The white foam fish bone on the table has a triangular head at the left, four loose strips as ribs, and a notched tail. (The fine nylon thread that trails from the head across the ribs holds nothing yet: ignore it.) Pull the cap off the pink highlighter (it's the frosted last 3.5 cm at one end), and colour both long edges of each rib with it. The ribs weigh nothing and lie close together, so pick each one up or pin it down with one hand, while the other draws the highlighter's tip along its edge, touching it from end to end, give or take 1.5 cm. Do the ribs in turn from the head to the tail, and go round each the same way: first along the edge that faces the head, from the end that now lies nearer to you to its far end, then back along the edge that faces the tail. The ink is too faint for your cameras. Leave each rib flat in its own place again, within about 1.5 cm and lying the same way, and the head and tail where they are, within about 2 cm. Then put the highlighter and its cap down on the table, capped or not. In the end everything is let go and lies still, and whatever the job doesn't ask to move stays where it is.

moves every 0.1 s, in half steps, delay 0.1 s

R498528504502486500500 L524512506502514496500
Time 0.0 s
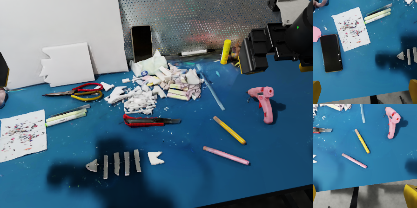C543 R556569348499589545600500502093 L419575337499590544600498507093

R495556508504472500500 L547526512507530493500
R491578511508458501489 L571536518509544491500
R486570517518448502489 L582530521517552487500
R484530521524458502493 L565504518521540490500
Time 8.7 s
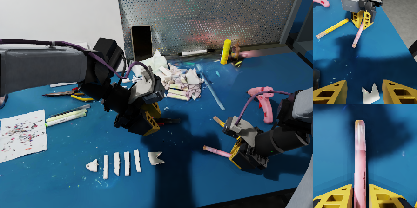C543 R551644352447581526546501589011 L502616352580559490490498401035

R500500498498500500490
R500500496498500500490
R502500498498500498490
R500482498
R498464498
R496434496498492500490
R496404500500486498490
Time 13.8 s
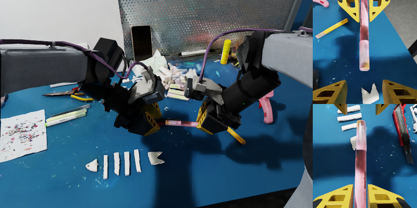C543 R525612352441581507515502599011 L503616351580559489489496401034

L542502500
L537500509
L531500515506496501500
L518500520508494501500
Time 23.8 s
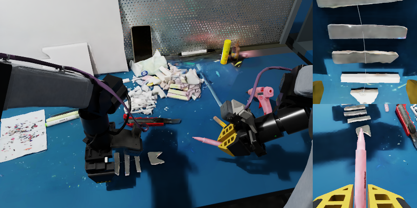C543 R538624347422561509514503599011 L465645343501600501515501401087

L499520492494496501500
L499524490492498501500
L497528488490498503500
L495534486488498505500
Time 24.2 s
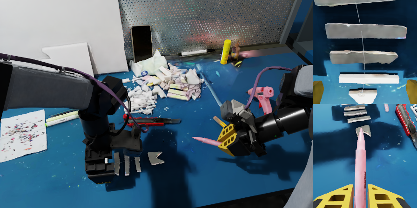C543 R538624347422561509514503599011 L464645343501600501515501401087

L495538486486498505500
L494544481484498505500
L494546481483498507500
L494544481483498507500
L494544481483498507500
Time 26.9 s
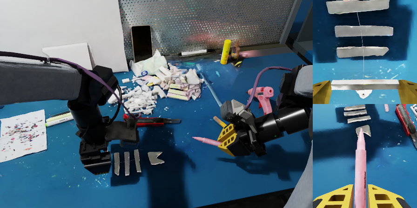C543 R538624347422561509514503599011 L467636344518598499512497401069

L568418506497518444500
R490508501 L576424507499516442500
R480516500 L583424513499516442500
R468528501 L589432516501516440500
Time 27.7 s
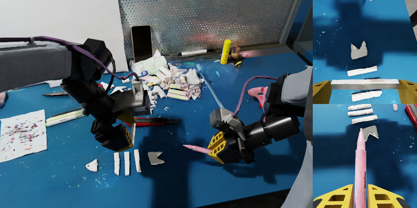C543 R532629345421561506513507599011 L488621348561579493499493400069

R490508519508504499490 L576486527502510456500
R495504516506504499490 L570486526502508458500
R495504510 L570492526500508460500
R493504507 L560494521499508466500
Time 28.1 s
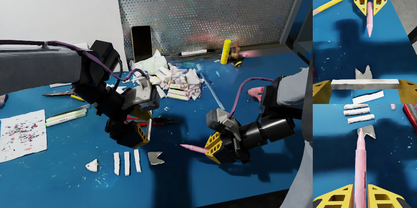C543 R531630346421561508514506599011 L497620350573568492493495400069

R493502505 L550496521499506472500
R493502507 L545498518500504476500
R493502505 L541498518500504478500
R493502507 L537502515500504480500
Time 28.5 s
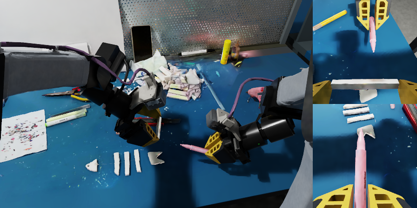C543 R531630346421561508515506599011 L503620352578562491491496400069

R493502505 L535506513498504482500
R493502505 L533508513498504482500
R493500505 L531508511495504484500
R493500505 L525508508495504486500
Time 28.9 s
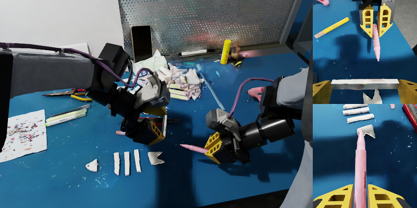C543 R531630346421561508515506599011 L506620353581559491491498400069

R493500507 L520506506495502488500
R493500507 L516504505497502490500
R495500508 L516504505497502490500
R495500508 L514506503497504490500
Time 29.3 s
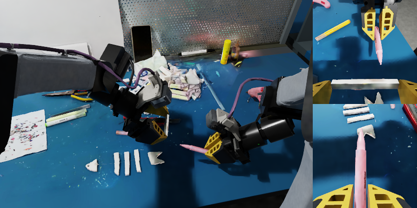C543 R531630346421561508515506599011 L507620354581557491491498400069

R495500508506500499490 L514506501495504490500
R495500508506500499490 L512506501495504491500
R495500508506500499490 L512508501495504491500
R495500508 L512508501497504492500
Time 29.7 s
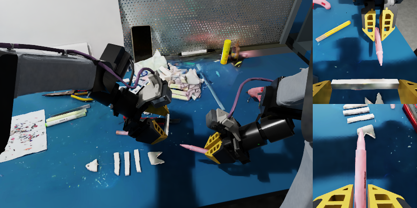C543 R531630346421561508515506599011 L507620354582557491491498400069

R495500508 L512508501497504492500
R495500506 L512508501495504491500
R498500504 L512508501497504492500
L512508501497504492500
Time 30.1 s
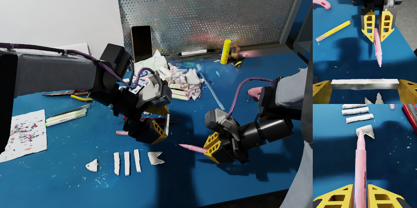C543 R530631347422562509514504599011 L507620354582557491491498400069

L512508501497504492500
L512508501497504492500
L512508501495504491500
L510508501497502494500
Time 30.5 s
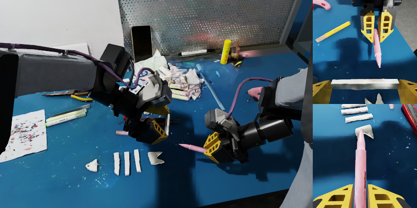C543 R531631347422562509514504599011 L507620354582556490490497401069

L508504503
L506498503
L506500501
L504500500
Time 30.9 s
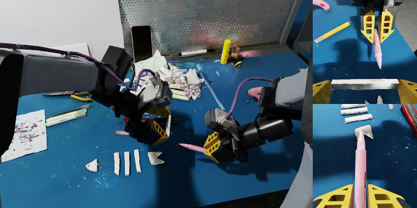C543 R531631347422562509515503599011 L508621354583555490490497401069

L504500500
L504500498
L504500500
hold
R476496500 L502502500
R452494502 L500504500500500500500
R446488503
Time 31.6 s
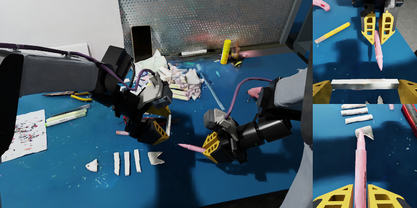C543 R528631346422562509514504599011 L508621354583555490490497401069

R457484510
R485476515500506500490 L500504500
R499472512
R505478509
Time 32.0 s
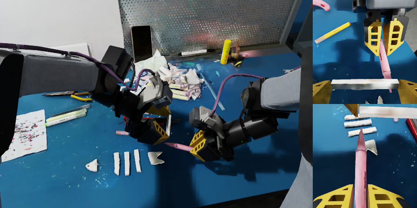C543 R522628346422562509513503599011 L508621354583555490490497401069

R505474507 L500504500
R506470505 L500504498
R506468505 L500504498
R506470505 L500504498
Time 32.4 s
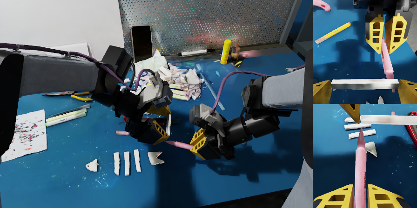C543 R522625346422562509513503599011 L508621354583555490490498401069

R504476500
R504480496
R503478492 L498504500
R503480492 L498504500
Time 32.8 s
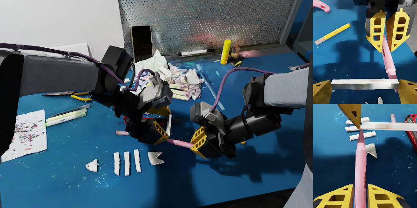C543 R522624345423563509514502599011 L508621354584554490489497401069

R501482492 L498506502
R499484494496502504490 L496508502
R499486494495502506490 L496510504
R499486494495502506490 L494510503
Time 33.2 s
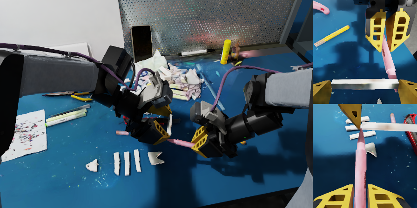C543 R522623345423564510514502599011 L509620353584553489489497401069

R498486496497502506490 L496510504
R498486496497502506490 L496510502
R498486496497500506490 L496510504
R498486496497500506490 L496510504
R498486496497500506490 L496510504
R498486496497500506490 L496510504
R498486496497500506490 L494510503
R498486496 L494510503
R498486498 L494510503
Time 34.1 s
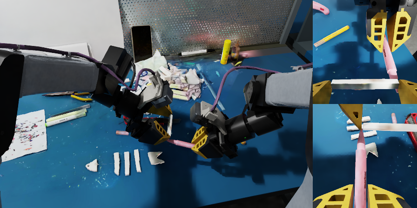C543 R522623344423564509514504599011 L509620353584553489489497401069

R498488502 L494510503
R496488504 L494510503
R495488506 L494510503
R497488506504500504490 L494510503
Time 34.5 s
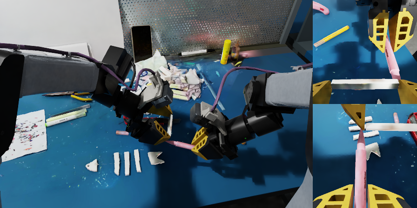C543 R522623343423564508514505599011 L509620353584553489489497401069

R497488506504500504490 L494510503
R497488506504500504490 L494508503
R497488506504500504490 L494508503
R497488506504500504490 L496508504
R497488506504500504490 L496508502
R497488506504500504490 L496508502
R497488506504500504490 L496508502
R497488506504500504490 L496508504
R497488506504500504490 L496508504
R497488512 L496506502
R496488520 L496506502
R498488526504500504490 L496506502
R497490532506500505490 L496508500
R496492540503500506490 L494508497
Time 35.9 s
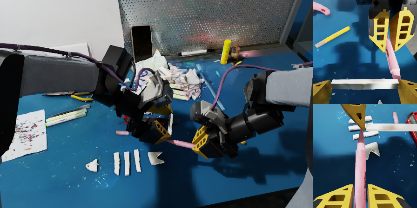C543 R522622344424565508514505599011 L509620354585552490489499401069

R496494546503500508490 L494510495497500506500
R495496554505500509490 L493512493495500506500
R497496560507502509490 L493512491493500507500
R497498558505502507490 L491512489493500507500
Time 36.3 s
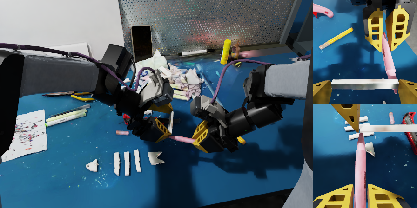C543 R523621349424564507514505599011 L509620355585553492490501401069

R499506556504502504490 L493512489491500507500
R501506556 L493512487491500505500
R503508558 L491512485491500505500
R505510557 L491512485490500505500
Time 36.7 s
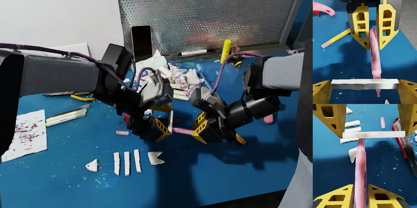C543 R523620354422563508514505599011 L509620356584553493490503401069

R503512553 L492512481488502505500
R504512545 L492512479488502505500
R503514538 L492512477486502505500
R505516539 L492512477486502505500
